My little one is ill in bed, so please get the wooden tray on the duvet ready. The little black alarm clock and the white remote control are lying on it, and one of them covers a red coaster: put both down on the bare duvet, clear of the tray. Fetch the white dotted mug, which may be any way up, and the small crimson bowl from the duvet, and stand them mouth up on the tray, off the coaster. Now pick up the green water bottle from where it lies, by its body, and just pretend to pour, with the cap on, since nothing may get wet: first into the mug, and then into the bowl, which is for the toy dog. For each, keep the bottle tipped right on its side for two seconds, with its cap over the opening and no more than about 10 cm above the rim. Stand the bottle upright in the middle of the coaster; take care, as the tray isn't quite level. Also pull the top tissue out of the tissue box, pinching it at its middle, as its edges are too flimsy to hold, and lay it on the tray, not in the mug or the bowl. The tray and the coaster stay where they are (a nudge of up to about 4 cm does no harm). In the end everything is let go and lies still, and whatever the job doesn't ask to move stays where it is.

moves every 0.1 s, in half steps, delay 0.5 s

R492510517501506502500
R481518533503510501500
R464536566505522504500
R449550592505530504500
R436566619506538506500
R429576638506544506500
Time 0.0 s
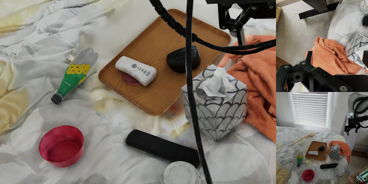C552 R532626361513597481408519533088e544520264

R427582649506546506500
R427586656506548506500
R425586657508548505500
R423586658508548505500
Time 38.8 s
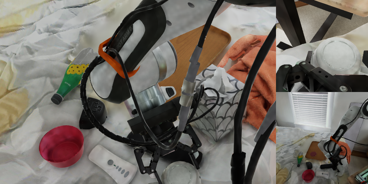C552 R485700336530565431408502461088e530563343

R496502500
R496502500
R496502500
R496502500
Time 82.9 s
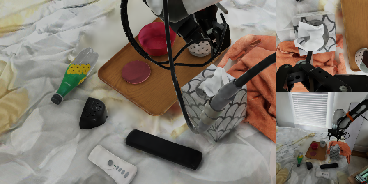C552 R506659395500600502441498581088e541525304

R508494483500492500500
R508494483500492500500
R508494483500492500500
R507492486
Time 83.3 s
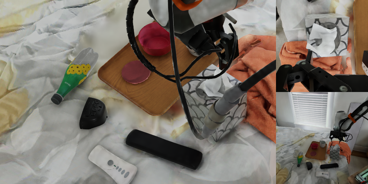C552 R508661391501600500438501579088e542525303

R507490488
R506490494
R502494496
hold
hold
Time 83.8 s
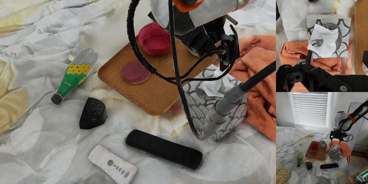C552 R508662389501600499437501577088e542525302

hold
R499502503
R499502503
R499502503
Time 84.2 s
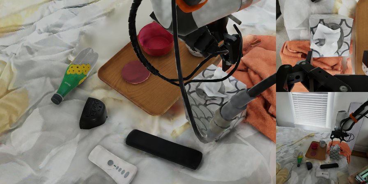C552 R509660388500600500436500576088e543524300

R499502503
R499502503
R499502503
R499502503
R499502503
R499502503
R499502503
R499502503
R499502503
R500522504
R500540504
R500570504
R503592505
R505594504
R504588502
R504566502
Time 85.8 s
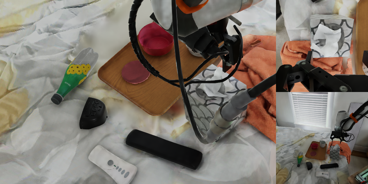C552 R509662388501600500435501576088e542525302

R500548504
R500528507
R500516507
R502508506
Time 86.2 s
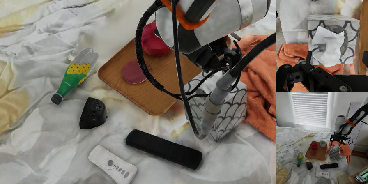C552 R509675389500600499435501576088e540528309

R500504504
hold
hold
hold
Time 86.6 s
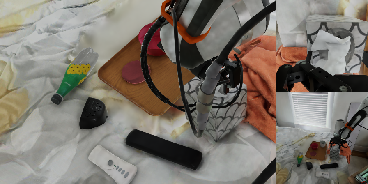C552 R509681389500600499435501576088e539531315

hold
hold
hold
hold
hold
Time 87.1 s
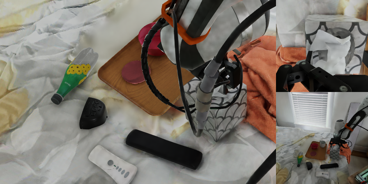C552 R509682389500600499435501576088e538532315

hold
R499500498500498500460
R499500498500498500460
R499500498500498500460
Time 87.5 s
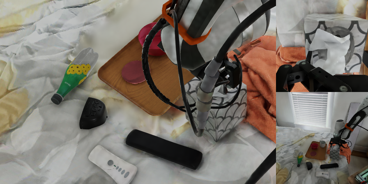C552 R509682389501600500436501577088e538532315

R499500498500498500460
R500500500501500502460
R502500499501500502460
R502500499500500500460
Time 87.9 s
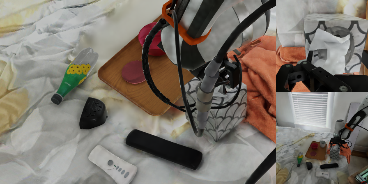C552 R509682389501600500436501577075e538532315

R502500496498500501463
R502500496498500501463
R501500497498500501463
hold
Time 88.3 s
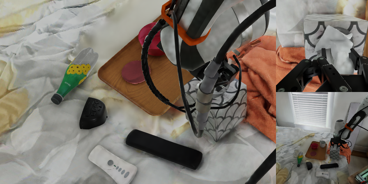C552 R509682389500600500436500576037e538532315

hold
hold
hold
R502484499
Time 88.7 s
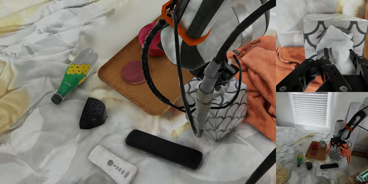C552 R509682389500600500436500577037e538531315

R502470499
R501448502
R501424502
R500400504
R500384504
R499376503
R499372503
R496370505501494502490
R492366510501488502490
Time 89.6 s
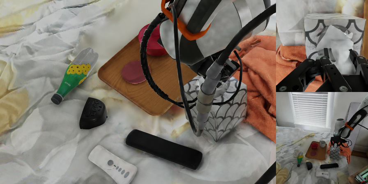C552 R509676390500600500436500577037e540529311

R477408517503468501490
R464450525503450501490
R454490532502438499490
R450514537499432498490
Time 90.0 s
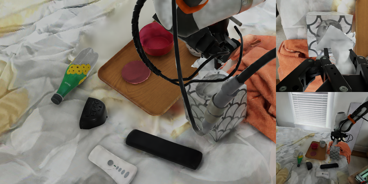C552 R509662391500600500436500576037e542525303

R445524544499428498490
R445526552502426499490
R443526556503426501490
R442524558504426500490
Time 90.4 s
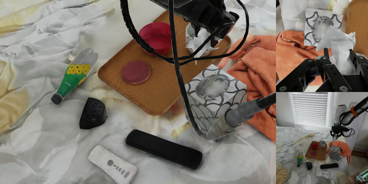C552 R506648394499600503421498562037e544523298

R443524560506426501490
R444522562506426501490
R447522562506426501490
R449522561506426501490
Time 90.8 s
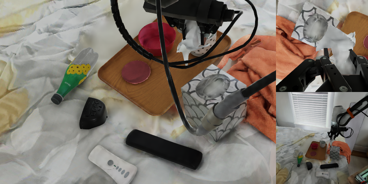C552 R499652399498600502404498529037e541525304

R449522561506426501490
R451524560506426501490
R451542560506426501490
R452562559504426502490
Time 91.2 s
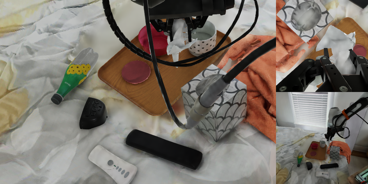C552 R492655403496600502400497497037e539529310

R456598557504436502490
R459628555504448502490
R465650549504462502490
R467660545504470502490
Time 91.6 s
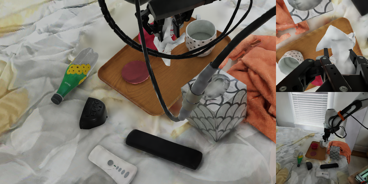C552 R484659410494600502410495456037e537534318

R474648541504480502490
R480630539506486501490
R492604548506492501490
R506586553504494500490
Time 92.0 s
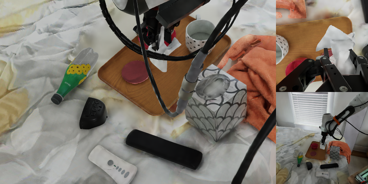C552 R480671414493600500425494435037e535542327

R515570561504496500490
R522564564506496498490
R521560563506498498490
R521556558506498498490
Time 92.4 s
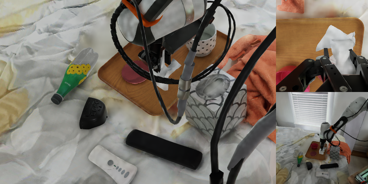C552 R478693416491600499431493427037e532555338

R515550552506498501490
R511542547506498501490
R507532541504498500490
R504524533
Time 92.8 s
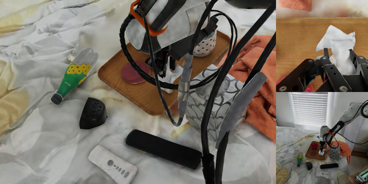C552 R481705422492600498432493427037e532565344

R500514526506498498490
R500508522
R500502519
R499500517
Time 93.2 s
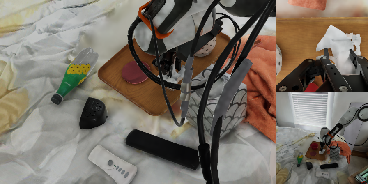C552 R484712426491600499432493427037e533572347

R499500517
R500502514
R499502513
R498504508
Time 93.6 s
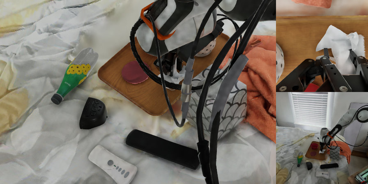C552 R484714427491600499432493427037e533574348

R499502506
hold
hold
hold
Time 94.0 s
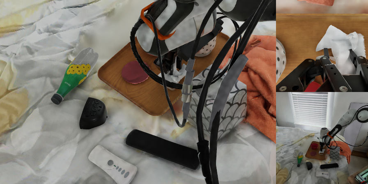C552 R484713429491600501433495426037e533574348

hold
hold
hold
R499500498500500500535
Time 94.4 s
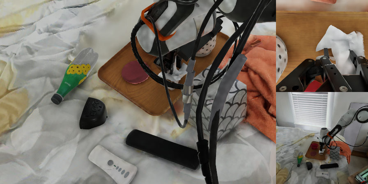C552 R484714430492600501433495426037e533575349

R499500498500500500535
R499500498500500500535
R499500498500498500527
R499500498500498500518
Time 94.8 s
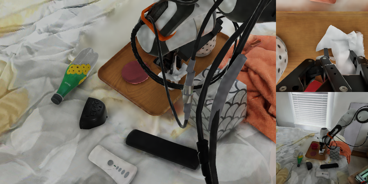C552 R484714430492600501433495426037e533575349

R499500498500500500509
hold
hold
hold
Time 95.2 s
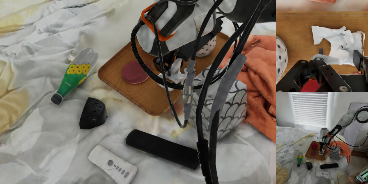C552 R484714430492600501433495426063e533575349

hold
hold
hold
hold
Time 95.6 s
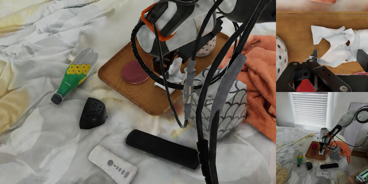C552 R484714430492600501433496426072e533574348

R502478499
R503454498
R488416496499510506500
R471382492498522508500
R437390483498540515500
R411412476497556521500
R392444472496566524500
R381470474500570526500
R376484477503572527500
R379488482505572526500
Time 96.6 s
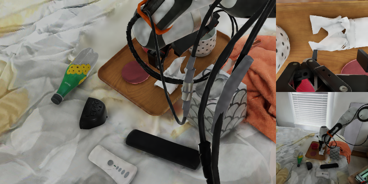C552 R480705432489599505428495430072e532571347

R382490490508574523500
R384490496511574521500
R383492499515574519500
R380492501516574518500
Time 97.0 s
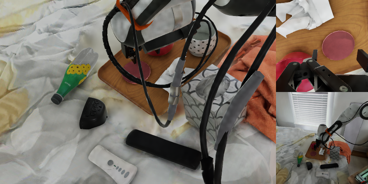C552 R460696430477597512410484460072e526567343

R376492506518574517500
R372492511521574518500
R383500518521566515500
R395508522520558513500
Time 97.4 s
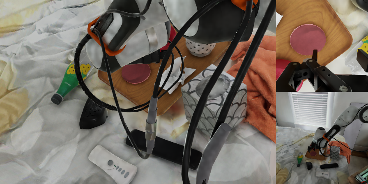C552 R443695428473593524404475489072e515568338

R422528526515544509500
R447544532510534505500
R475548535506520501500
R493544533502512499500
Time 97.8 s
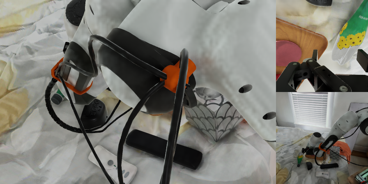C552 R423692426479588543410465526072e494575324

R503532527499508498500
R505520518497506499500
R505512511494504499500
R504510507494504499500
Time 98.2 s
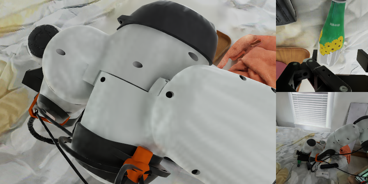C552 R412694426483583553417459538072e483585314

R506510506494504499500
R509512506494504499500
R509510506
R506508506
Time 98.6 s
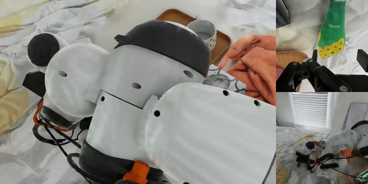C552 R411697429485581556418458539072e482592315

R502506503
hold
hold
R498498497
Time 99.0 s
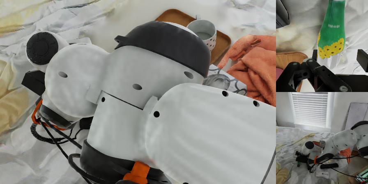C552 R411698430486582555419458542072e482592315

hold
hold
hold
hold
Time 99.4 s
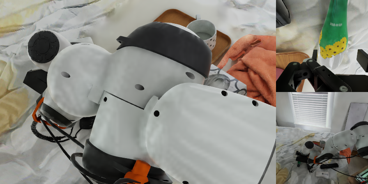C552 R412699431486583554419459542072e483593315

hold
hold
hold
hold
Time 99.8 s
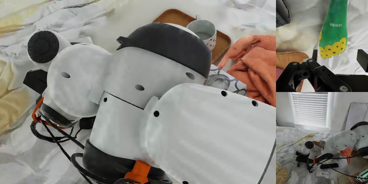C552 R411699430486583554419459541072e483593316

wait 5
R502512506500500500508
R500524514499500498508
R497546528499500498506
R489564543
R486570549
R484570549
R481562541
R477550531
R478538521
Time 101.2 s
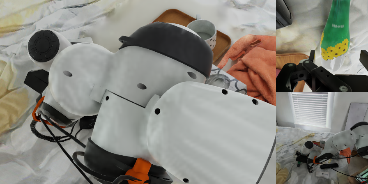C552 R412702432487584553419461543080e484596317

R479528516
R483522511
R487518509
R490516506
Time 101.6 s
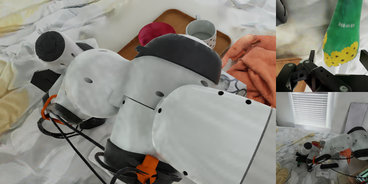C552 R412709437487584552419461543080e487606322

R492516503
R494516502
R496516500
R497514502
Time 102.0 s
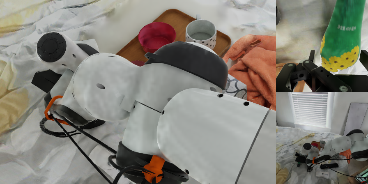C552 R411711439486584552418460542080e489612324

R496508505
R497502507
R499496506
R499494503
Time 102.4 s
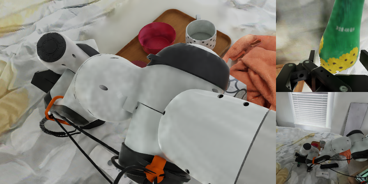C552 R410711439486584552418460542080e489613324

R501496502
hold
hold
hold
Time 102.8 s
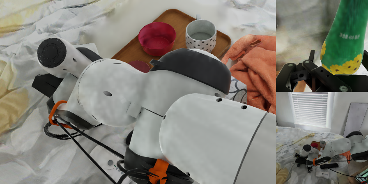C552 R409713439486583554419460542080e490616324

hold
R502500499500500500460
R502500499500500500460
R502500499500500500460
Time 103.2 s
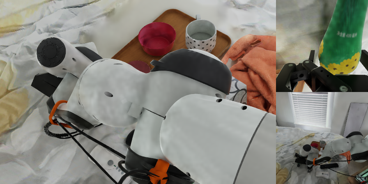C552 R409713439486583554419459541080e490616324

R502500499500500500460
R502500499500500500460
R502500499500500500460
R502500499500500500460
hold
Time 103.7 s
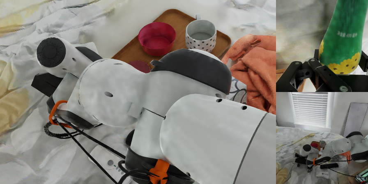C552 R409713439486583554419459541065e490616324

hold
hold
hold
R502478499
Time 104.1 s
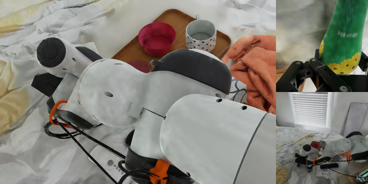C552 R409713439486583554419459541065e490616324

R502458499
R515422502501490497490
R520386506501478494490
R545380514502458489490
R567390516502444485490
R586414519504434483490
R597432521504430483490
R599440525506428484490
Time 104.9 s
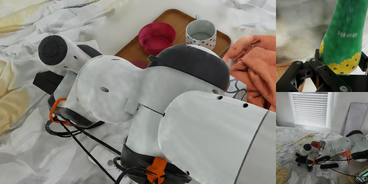C552 R412708441486582555417460539065e490609325

R595440527509426485490
R594434532513426487490
R595432537516426488490
R597432540519428488490
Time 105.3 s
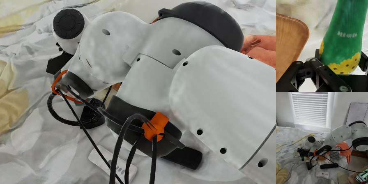C552 R422698445478583551407467514065e495593331

R600434545521428492490
R601438547522430493490
R605440549522430493490
R608444554523432495490
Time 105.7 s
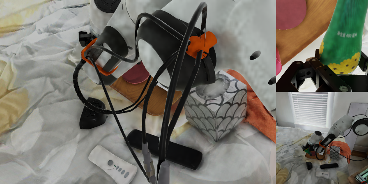C552 R435695447469585544405474483065e510583341

R609450559524432497490
R609456563523434499490
R609460566524434501490
R600468567522442505490
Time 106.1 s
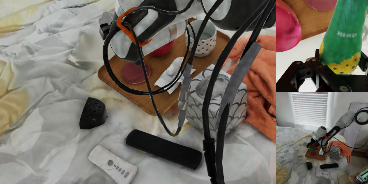C552 R450689451458583535419483444065e535579350

R592476569520452506490
R574494567518464505490
R560508561515474505490
R542516554510486505490
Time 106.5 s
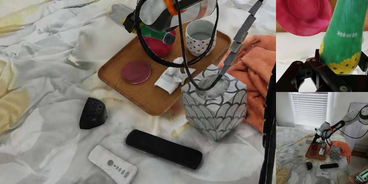C552 R462683453450583526442490419065e554581353

R531516549506496506490
R527510547505502504490
R529500545505504504490
R531494544504504502490
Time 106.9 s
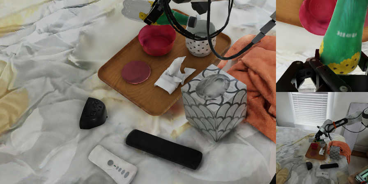C552 R473681457444581517468498405065e567587353

R531490544504506502490
R531490544504506502490
R532492543504506502490
R530494540502506503490
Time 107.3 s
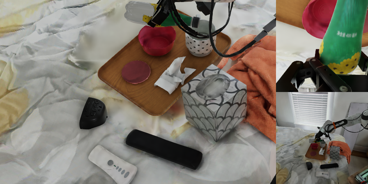C552 R473684457442580516472499404065e568591353

R522496531
R512496519
R502496506
R496496498
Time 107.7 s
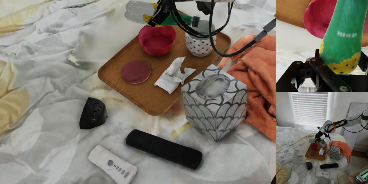C552 R474684459442580517472499404065e568592353

R497498495
R498498494
R500498496
R500498496
